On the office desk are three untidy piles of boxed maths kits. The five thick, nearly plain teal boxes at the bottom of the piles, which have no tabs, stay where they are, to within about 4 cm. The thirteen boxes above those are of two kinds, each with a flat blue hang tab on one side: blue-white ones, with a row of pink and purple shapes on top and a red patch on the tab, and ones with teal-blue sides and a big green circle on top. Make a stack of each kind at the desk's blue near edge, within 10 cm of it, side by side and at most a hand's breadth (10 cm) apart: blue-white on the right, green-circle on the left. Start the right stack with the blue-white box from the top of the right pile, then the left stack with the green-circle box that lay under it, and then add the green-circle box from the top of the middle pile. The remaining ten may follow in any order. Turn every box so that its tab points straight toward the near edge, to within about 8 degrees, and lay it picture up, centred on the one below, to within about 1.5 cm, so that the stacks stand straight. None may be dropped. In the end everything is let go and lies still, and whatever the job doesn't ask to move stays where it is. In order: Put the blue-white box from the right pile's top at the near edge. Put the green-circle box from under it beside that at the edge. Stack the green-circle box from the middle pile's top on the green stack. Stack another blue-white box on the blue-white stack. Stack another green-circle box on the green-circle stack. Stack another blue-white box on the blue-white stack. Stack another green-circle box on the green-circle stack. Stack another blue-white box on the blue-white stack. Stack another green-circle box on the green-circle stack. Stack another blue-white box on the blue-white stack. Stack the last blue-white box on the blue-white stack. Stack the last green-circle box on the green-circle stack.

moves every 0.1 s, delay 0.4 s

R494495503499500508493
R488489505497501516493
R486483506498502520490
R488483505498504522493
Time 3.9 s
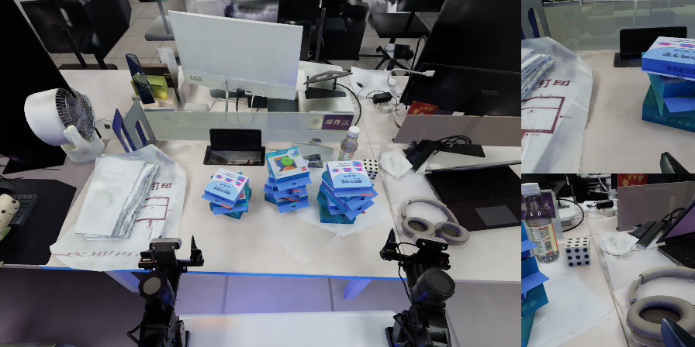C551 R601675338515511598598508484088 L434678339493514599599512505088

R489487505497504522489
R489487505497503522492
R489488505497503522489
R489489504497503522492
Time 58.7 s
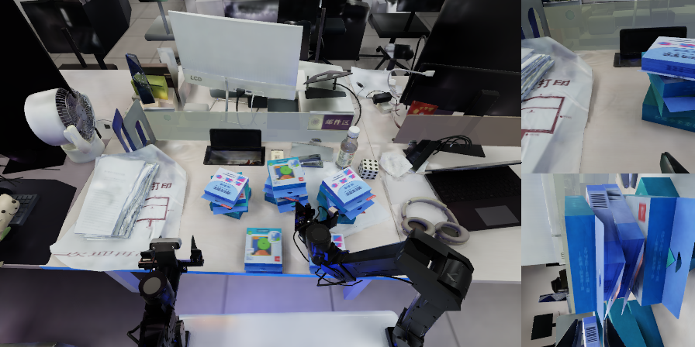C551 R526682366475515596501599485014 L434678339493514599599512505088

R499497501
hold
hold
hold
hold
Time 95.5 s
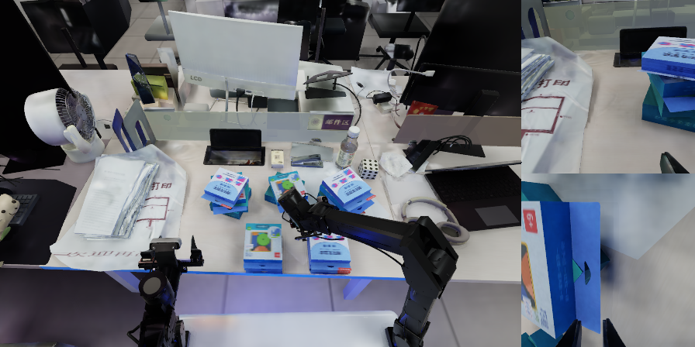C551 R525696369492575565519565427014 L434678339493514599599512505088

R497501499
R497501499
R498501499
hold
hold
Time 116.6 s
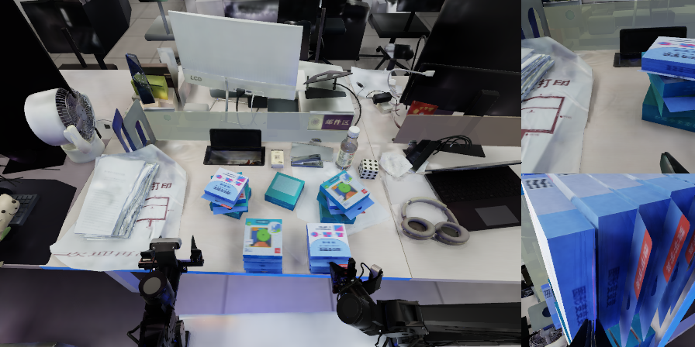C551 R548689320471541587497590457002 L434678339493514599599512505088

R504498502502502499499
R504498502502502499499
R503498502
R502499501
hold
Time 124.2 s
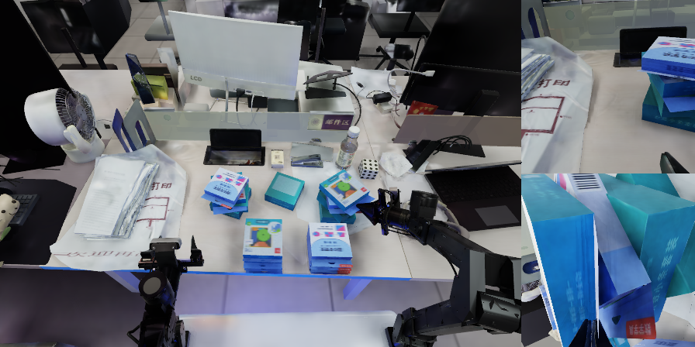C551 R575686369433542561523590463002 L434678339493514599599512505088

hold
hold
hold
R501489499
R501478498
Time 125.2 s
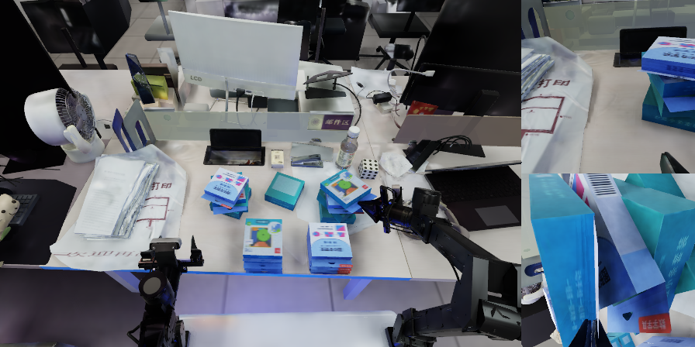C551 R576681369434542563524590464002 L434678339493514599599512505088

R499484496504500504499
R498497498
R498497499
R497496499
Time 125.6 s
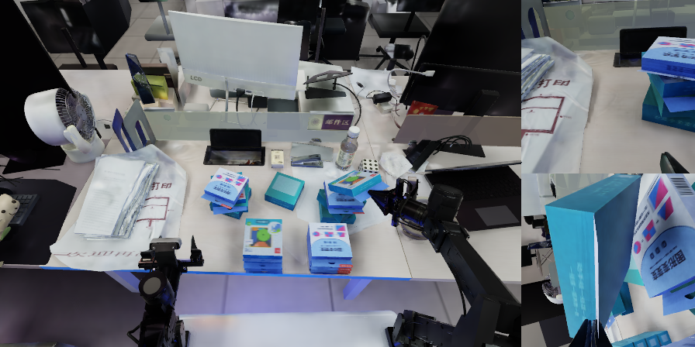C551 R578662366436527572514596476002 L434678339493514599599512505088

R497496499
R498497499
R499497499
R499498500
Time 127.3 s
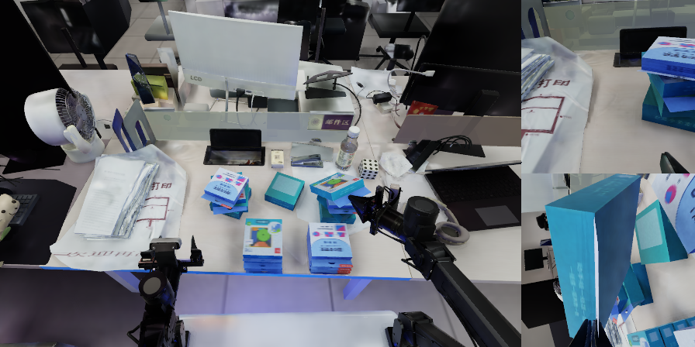C551 R560658358439524576510597478002 L434678339493514599599512505088

R486502497499511500499
R478500494499513500499
R471498491499513501499
R485495497501512501499
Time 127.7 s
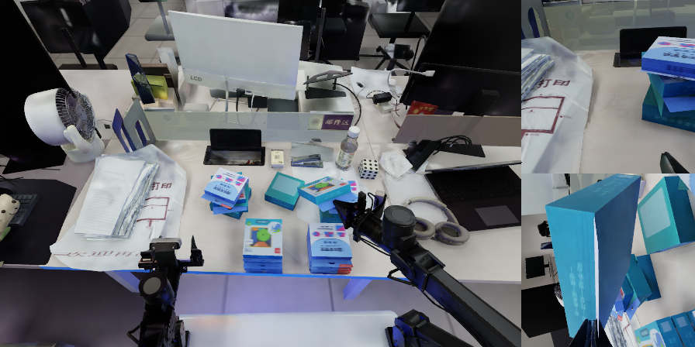C551 R548658353444524580508597476002 L434678339493514599599512505088

R487496498501513501499
R479495495500514500499
R472495491500514501499
R486497495500512500499
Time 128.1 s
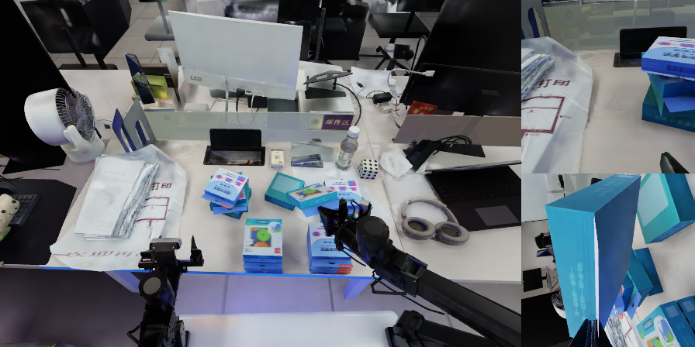C551 R537659348452527583507596473002 L434678339493514599599512505088

R487500496500512500499
R481499493500512499499
R473500489500512499499
R486500494501510499499
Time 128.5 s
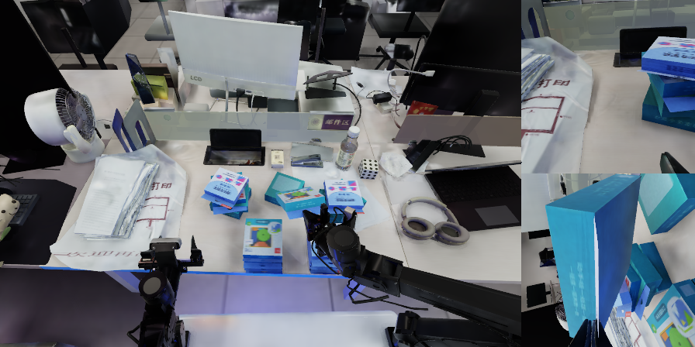C551 R527658345460527587503596472002 L434678339493514599599512505088

R488500495501510499499
R482499493501511499499
R474500488501510498499
R487501493501508498499
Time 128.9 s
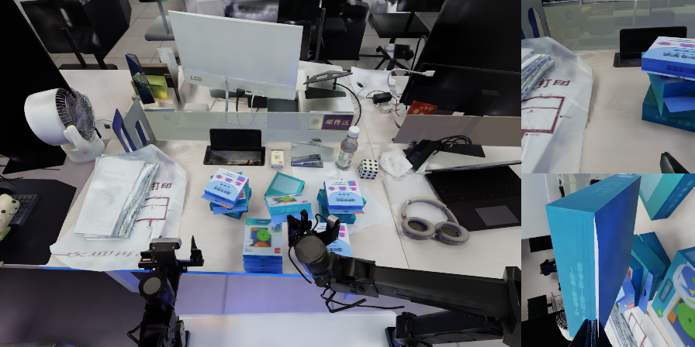C551 R515658340467528590500596471002 L434678339493514599599512505088

R490505492501509498499
R486508489502510498499
R480513483501508497499
R493507491502507497499
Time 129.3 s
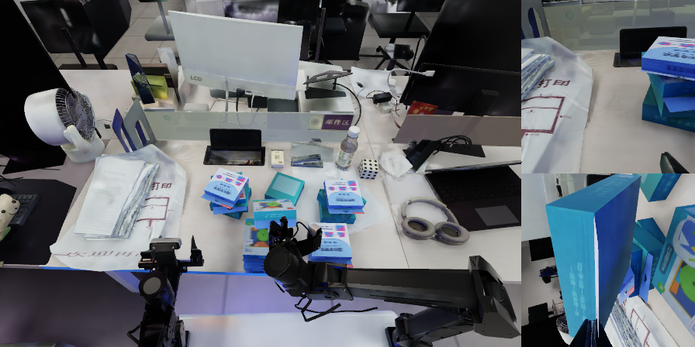C551 R505658335473529592498595469002 L434678339493514599599512505088

R505513493502507498499
R509522491502506498499
R507531488501504496499
R508521493501503496499
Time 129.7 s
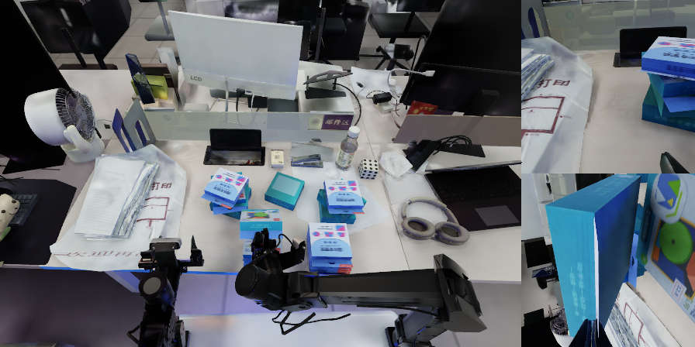C551 R496662330477531592497594467002 L434678339493514599599512505088

R508515497501504497499
R508516497501504498499
R508519496501503496499
R508515497502502496499
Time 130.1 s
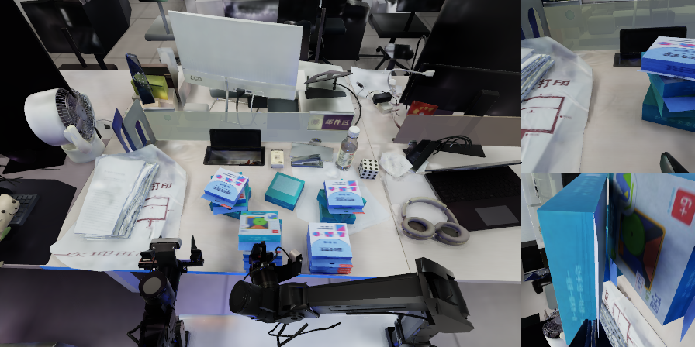C551 R495671325479533592496594465002 L434678339493514599599512505088

R507510498502502497499
R507509499502502497499
R507508500503502497499
R507509500503502497499
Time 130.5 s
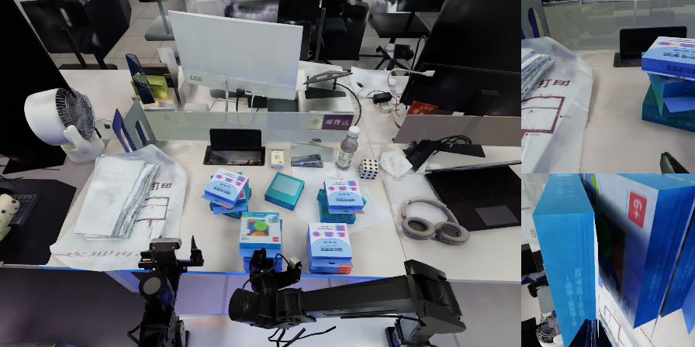C551 R495676323480535591495593463002 L434678339493514599599512505088

R507508500503502497499
R507508501503502497499
R507506501503502497499
R507503501503502497499
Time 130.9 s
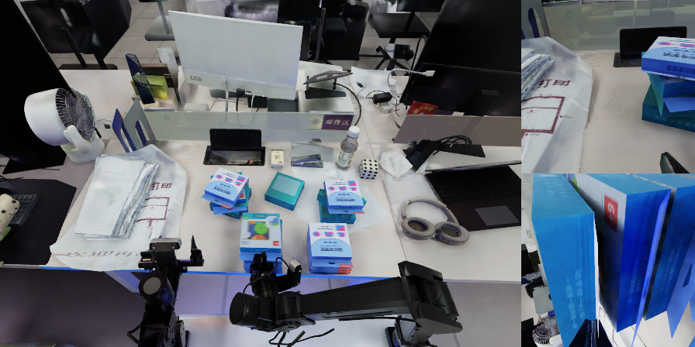C551 R495680322480536591495593463002 L434678339493514599599512505088

R507501501503502496499
R507501501503502496499
R507501501503502496499
R506500502503502497499
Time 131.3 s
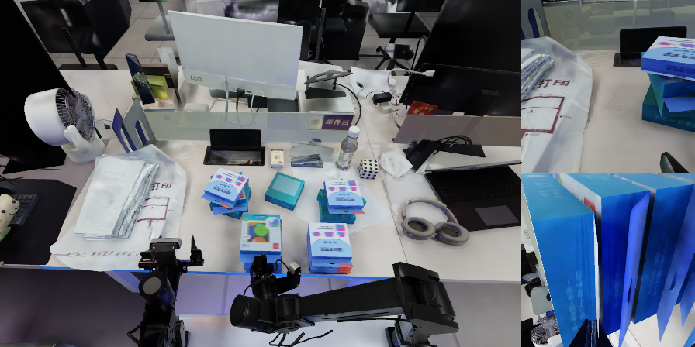C551 R495682322480536591495593463002 L434678339493514599599512505088

R505500502502502498499
R504499502
R502499501
hold
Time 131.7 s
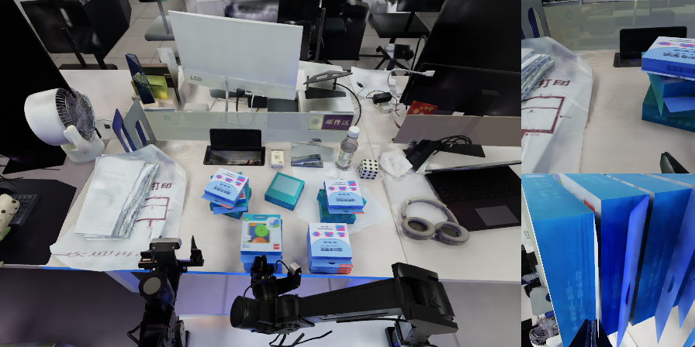C551 R496683322481535592496593463002 L434678339493514599599512505088

hold
hold
hold
R500499500500500500514
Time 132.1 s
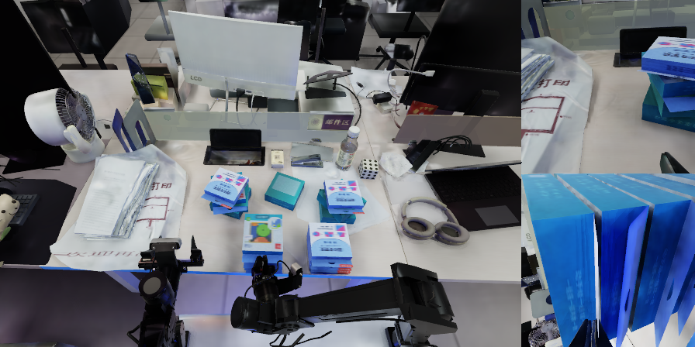C551 R497683322482534592497593464002 L434678339493514599599512505088

R500499499500500500508
R500499498500500500505
R499500497
R501496486499499500505
R502492476499499500505
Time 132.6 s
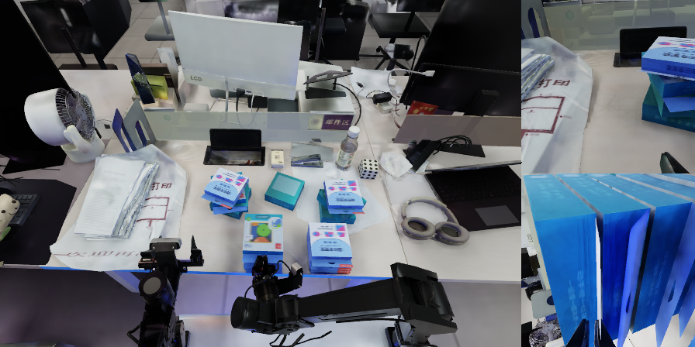C551 R497683322483534593497594465007 L434678339493514599599512505088

R514481481
R526470492
R534476503
R537491507499499499500
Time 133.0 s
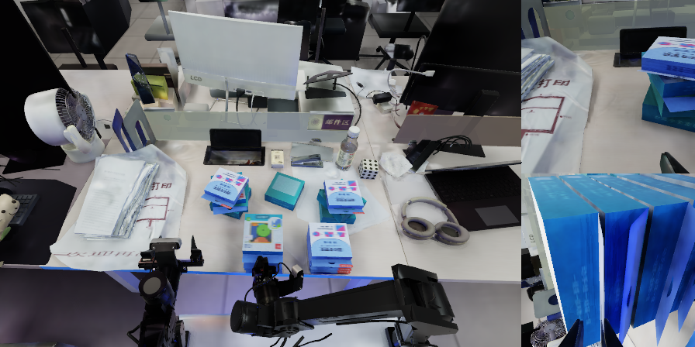C551 R497681319483534593497594465013 L434678339493514599599512505088

R537500508498498499500
R520500504498498500500
R519502504497497500500
R527504506497497499500
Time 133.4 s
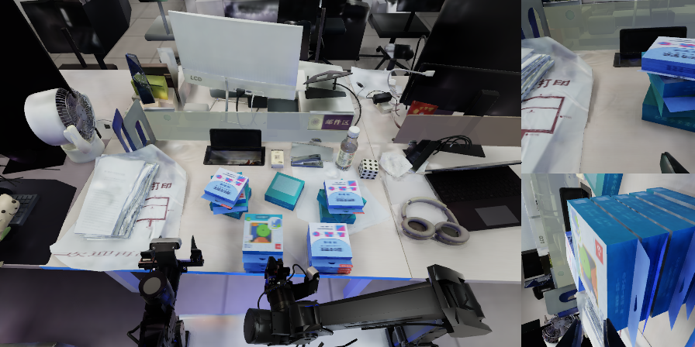C551 R507672317482533593496594466014 L434678339493514599599512505088

R533501508497497500500
R518502504497497500500
R518503504497497499500
R525504506497496499500
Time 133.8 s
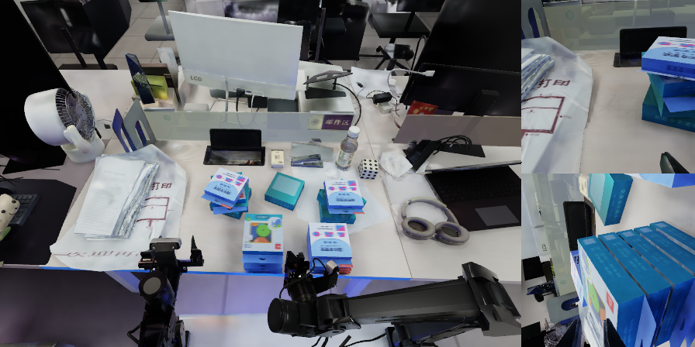C551 R518671320482533593496594466014 L434678339493514599599512505088

R533503509497496500500
R517503505498496500500
R516504505498496499500
R523505507497495500500
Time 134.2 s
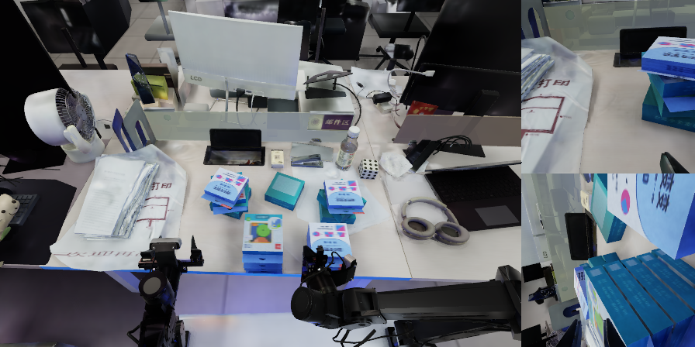C551 R529670324481534592496593465014 L434678339493514599599512505088

R531503509497495500500
R516503504498495499500
R514505507498495499500
R520508512497495500500
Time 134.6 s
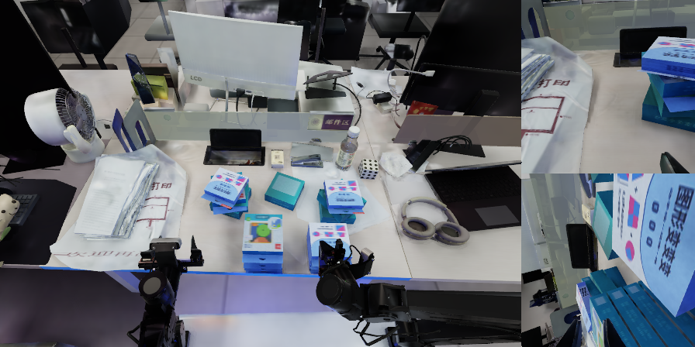C551 R540670327480535592495593464014 L434678339493514599599512505088

R525507515498494500500
R511505507499493500500
R508508510499493500500
R513511518499494500500
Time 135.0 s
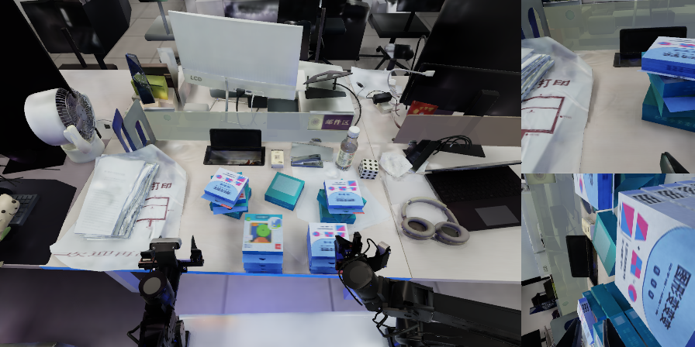C551 R550671331480536591496593462014 L434678339493514599599512505088

R517512522500494501500
R505505513501493501500
R502505514501492501500
R505508518501493501500
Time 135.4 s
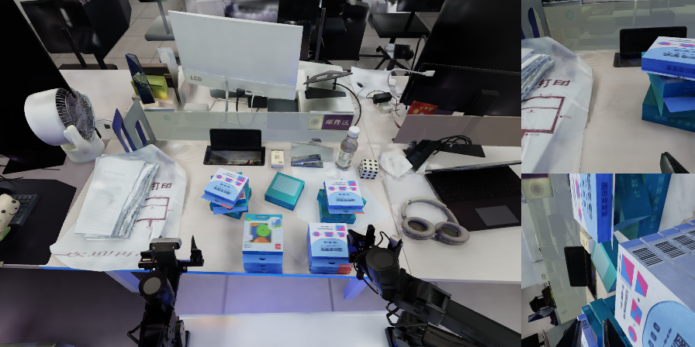C551 R561674338480538590496592460014 L434678339493514599599512505088

R506509518501494501500
R502505515502494502500
R501502513503494502500
R499501510502495501500
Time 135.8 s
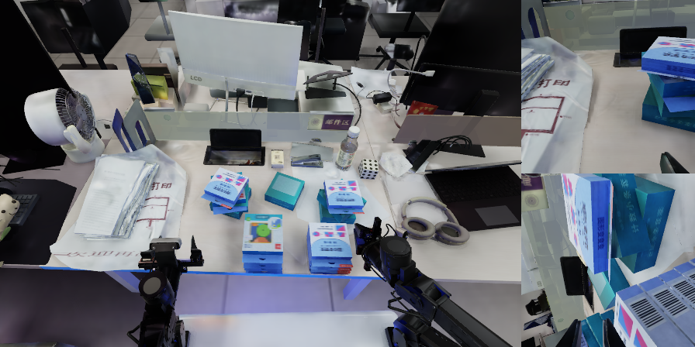C551 R567677344479539590497591459014 L434678339493514599599512505088

R498500508502495501500
R498500507502495501500
R497499507503495501500
R496499506502495501500
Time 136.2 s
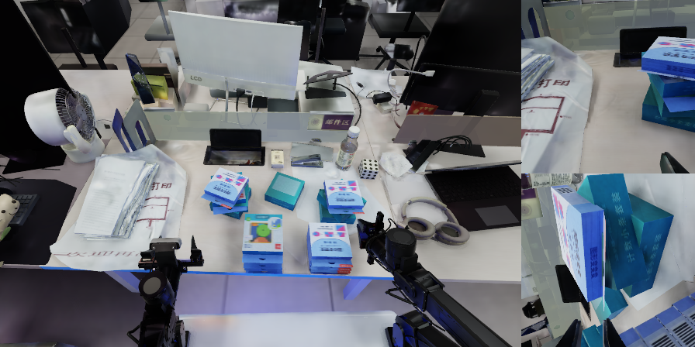C551 R572683351478541589497591458014 L434678339493514599599512505088

R497499505502496501500
R497499505502496502500
R496497504503496502500
R494497502502495501500
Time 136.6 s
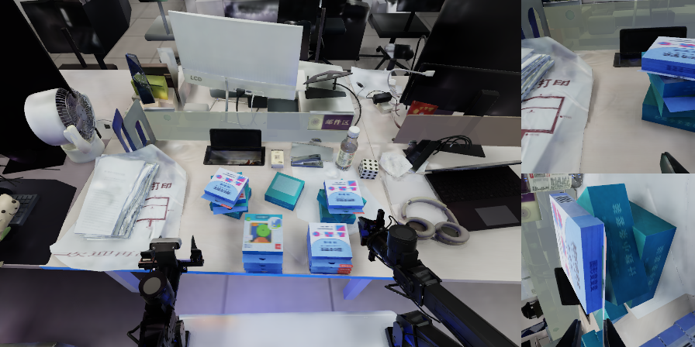C551 R574684353478541589498591458014 L434678339493514599599512505088

R493497500502495501500
R493497500502496501500
R494496500502496501500
R494497500502496501500
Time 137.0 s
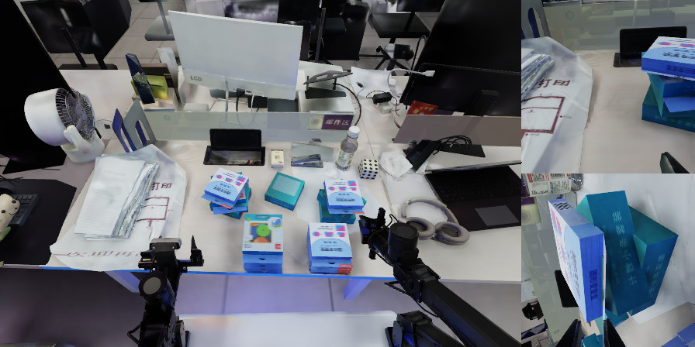C551 R575685355478540589497591458014 L434678339493514599599512505088

R495498500501497501500
R497499500
hold
hold
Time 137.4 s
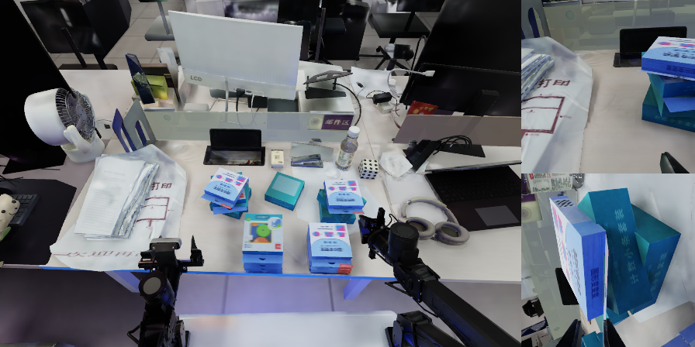C551 R575685355476540589498591459014 L434678339493514599599512505088

hold
hold
R498505506
R496511512
